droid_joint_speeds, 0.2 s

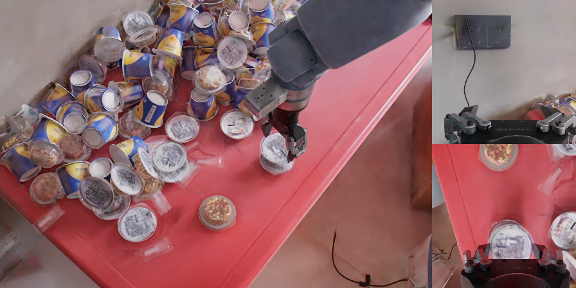R joints -98 -59 19 108 67 -5 -27, 371 -387 54, 0 -1 -100, 98 -17 0, 70. L joints 57 -44 -18 -131 -58 34 -33, 541 201 231, 94 -17 -28, -18 -98 0, 104. Camera 134 49 892, 35 -37 -86, -73 -69 0

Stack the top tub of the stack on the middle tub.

[0.00, 0.01, 0.02, 0.00, -0.01, -0.03, -0.01, 0.42, 0.00, 0.00, 0.00, 0.00, 0.00, 0.00, 0.00, 0.00]
